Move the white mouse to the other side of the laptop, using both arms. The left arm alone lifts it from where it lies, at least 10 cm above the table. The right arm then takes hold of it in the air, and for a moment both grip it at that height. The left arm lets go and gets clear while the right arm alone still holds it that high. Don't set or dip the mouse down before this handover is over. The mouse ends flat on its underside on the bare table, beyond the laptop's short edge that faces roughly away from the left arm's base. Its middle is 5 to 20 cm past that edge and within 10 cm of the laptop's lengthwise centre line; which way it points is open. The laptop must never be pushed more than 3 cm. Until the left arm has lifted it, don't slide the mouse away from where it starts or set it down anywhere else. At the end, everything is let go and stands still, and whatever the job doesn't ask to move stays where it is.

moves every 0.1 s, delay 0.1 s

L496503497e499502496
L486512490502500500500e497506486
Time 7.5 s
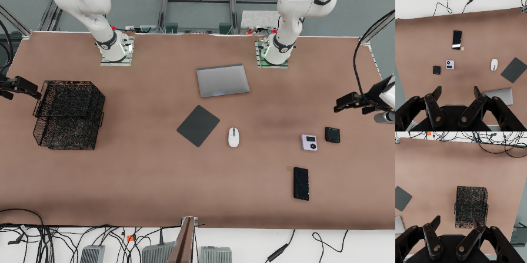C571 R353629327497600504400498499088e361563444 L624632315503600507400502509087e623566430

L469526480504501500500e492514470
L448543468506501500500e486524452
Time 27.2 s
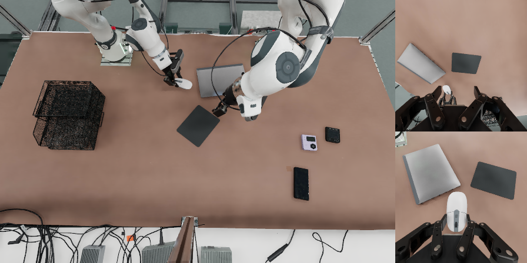C571 R471712399537592487467500406055e386568440 L518663339467592521447500415087e603572424

R500548509501495500490 L498501496
R501543504501496500490 L498500497
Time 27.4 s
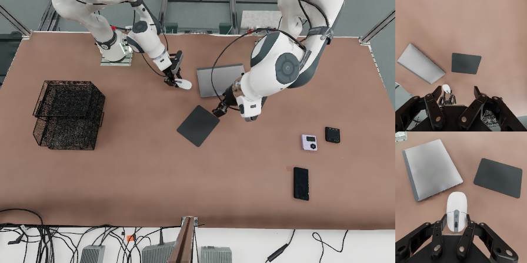C571 R470716401538592487469500405055e388570438 L518663339467592521447500415087e603572424

R502538501 L498499498
R504528498 L498498498
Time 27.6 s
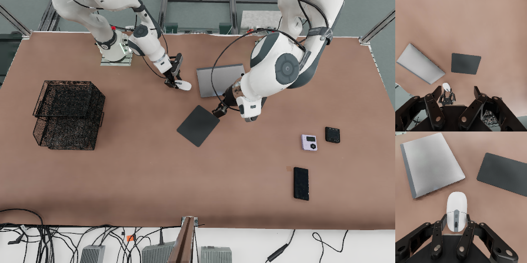C571 R469722402538592489470501405055e392573434 L518664339467592520447500415087e603572424

R506521496 L498498499
R507515496
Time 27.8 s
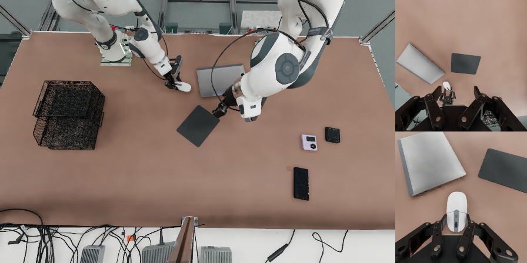C571 R469726402538592489470501405055e394575431 L518663338466592520447499415087e603572424

R506512496
R505511497
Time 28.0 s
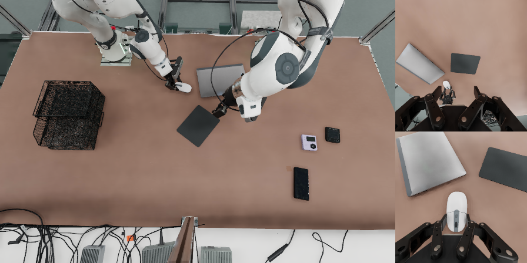C571 R470726402538592489470501405055e395576430 L518663338466592520447499415087e603573424

R504512497
R504511498
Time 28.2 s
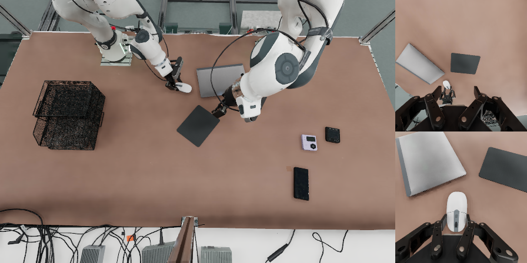C571 R470727402538592489470501405055e395576430 L518663338466592520447499415087e603573423

R504510497
R504509497
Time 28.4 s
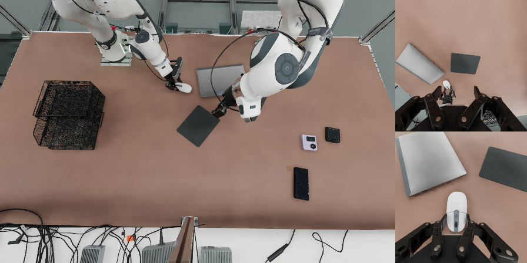C571 R470727402538592489470501405055e396577430 L518663338466592520447499415087e603573423

R503509497
R503508497499499501533
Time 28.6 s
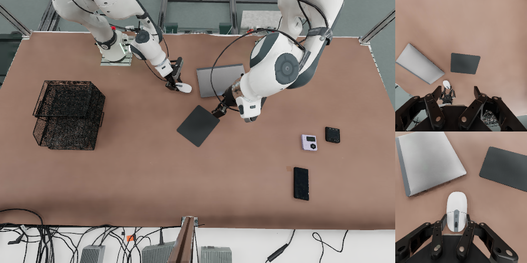C571 R470727402538592489470501404055e396577430 L518663338466592520447499415087e603573423

R503508498499499501533
R503505499499499501533
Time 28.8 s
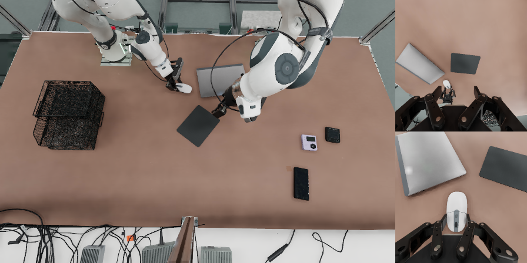C571 R470729401538592489471500404063e397578430 L518663338466592520447499415087e603573423

R501503500500500500525
R495489501500501500513
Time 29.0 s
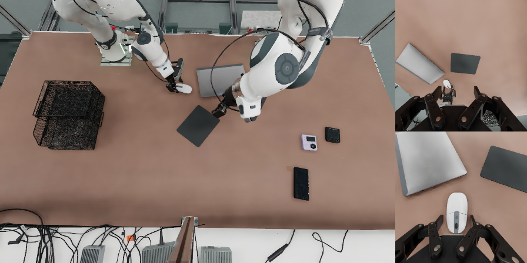C571 R471729401538592489472500404081e398578429 L518663338466592520447499415087e603573423

R489476502
R485461503
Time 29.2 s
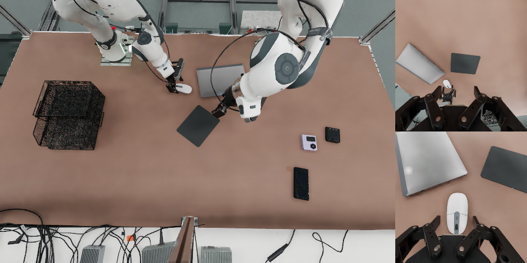C571 R471729401538592489472500404088e398578429 L518663338466592520447499415087e603573423

R480448505
R474447507
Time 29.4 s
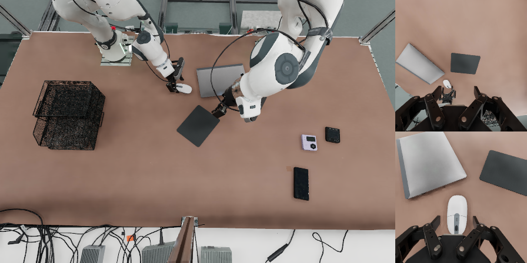C571 R473726401540591489472501404088e395577430 L517663338466592520447499415087e603573423

R468445507500501504500
R464450507499502505500
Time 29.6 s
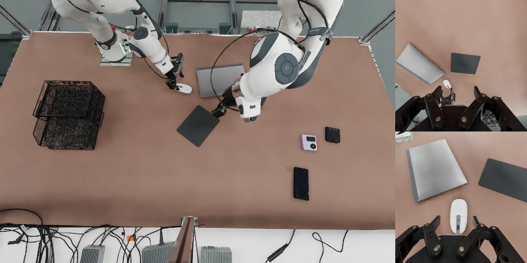C571 R473718401542590490473502404088e389573432 L517663338466592520447499415087e602573423

R465457506499502506500e444471541
R465467504498502507500e453477536
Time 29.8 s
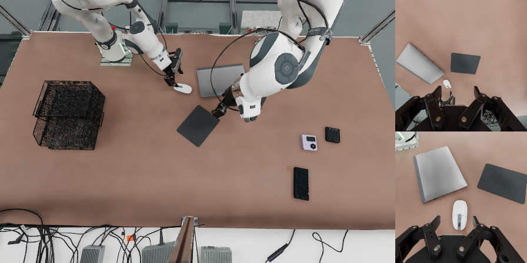C571 R472710403544589491473503404088e380569435 L517663338466592520447500415087e602573423

R466472503498502508500e457481533
R467476501498503508500e461484531
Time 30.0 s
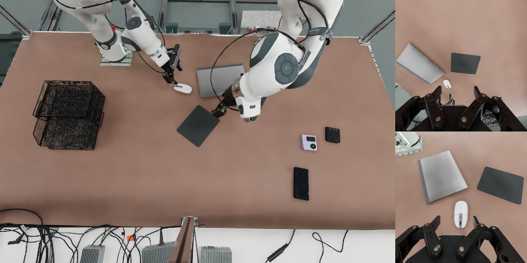C571 R472706403544589492474504404088e376567436 L517663339466592520448500415087e602573423

R468481499497503509500e466487529
R469486499497503509500e471489526
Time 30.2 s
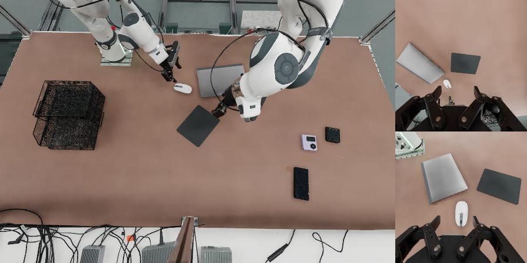C571 R471701403545589492474504404088e369566438 L517663339466592520448500415087e602573423

R471491499497503509500e477492522
R474496500498503508500
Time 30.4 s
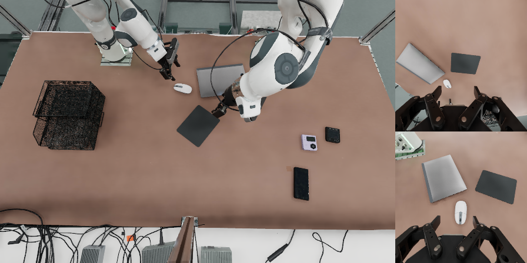C571 R469697403543590490474502404088e365564441 L517663339466592520448500415087e602573423

R478501503500503507500
R481503506501502505500
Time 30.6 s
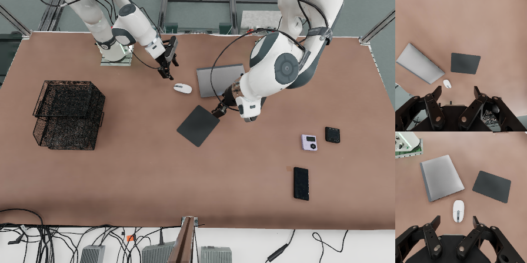C571 R468695401542590488473500404088e363564442 L517663339466592520448500415087e602573423

R483504509502502505500
R484507509502502505500
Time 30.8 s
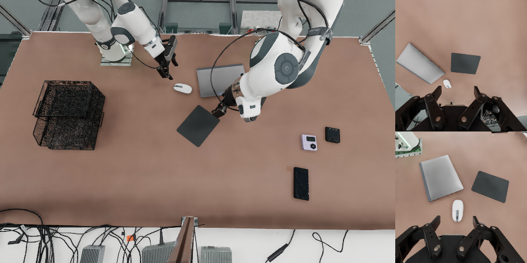C571 R467694401542590487473499404088e362563443 L517663339466592520448500415087e602573423

R484509509503502505500
R484511508503502505500
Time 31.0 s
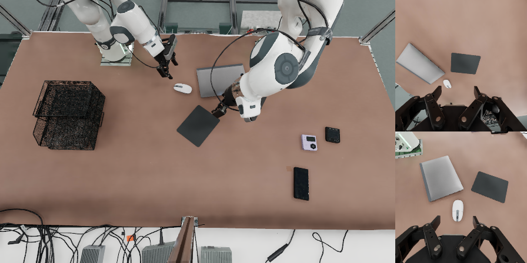C571 R467693401542590487473499404088e361563443 L517663339466592520448500415087e602573423

R484512508502502505500
R484512508502502505500
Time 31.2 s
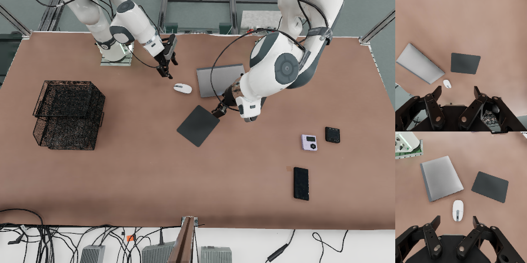C571 R467693401542590488473499404088e360564443 L517663338466592520448500415087e603573423

R484513508502502505500
R487511507502501504500
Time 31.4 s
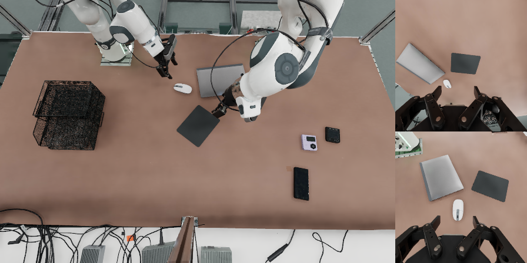C571 R465694402540591488472499404088e360564443 L518663338466592520448500415087e603573423

R492507505501501503500
R496503502
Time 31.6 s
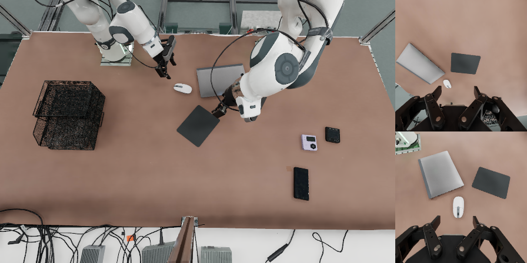C571 R463696403538592489472500404088e360563443 L518663338466592520448500415087e603573423

hold
hold
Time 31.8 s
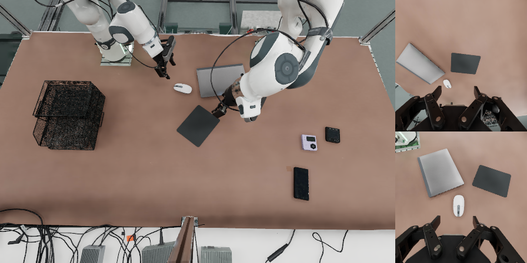C571 R463696403537592489471500404088e360563443 L518663338466592520448500415087e603573423

hold
hold
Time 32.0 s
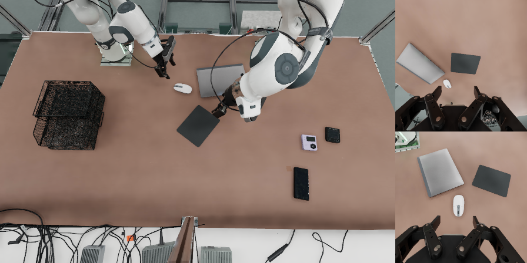C571 R463696403537592489471500404088e360563443 L518663338466592520448500415087e603573423

hold
hold
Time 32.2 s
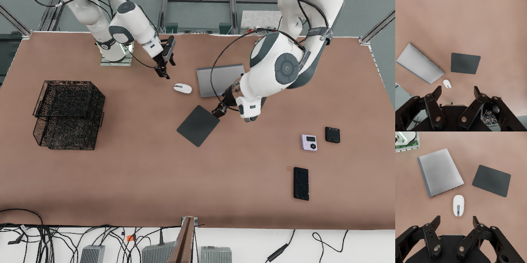C571 R463696403537592489471500404088e360563443 L518663338466592520448500415087e603573423

hold
hold
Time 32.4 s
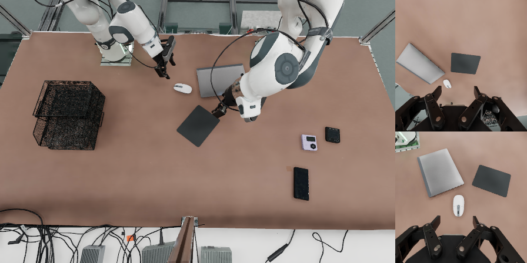C571 R463696403537592489471500404088e360563443 L518663338466592520448500415087e603573423

hold
hold
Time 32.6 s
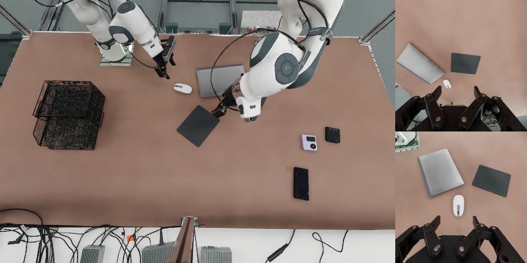C571 R463696403537592489471500404088e360563443 L518663338466592520448500415087e603573423

hold
hold
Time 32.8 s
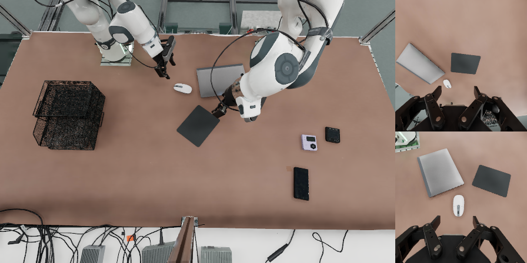C571 R463696403537592489471500404088e360563443 L518663338466592520448500415087e603573423

hold
hold
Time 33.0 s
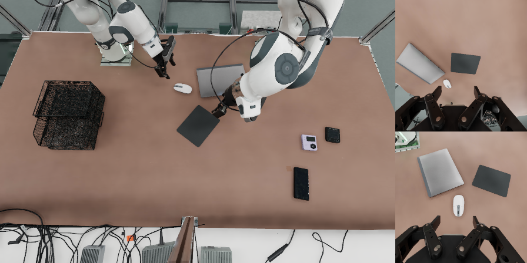C571 R463696403537592489471500404088e360563443 L518663338466592520448500415087e603573423

done
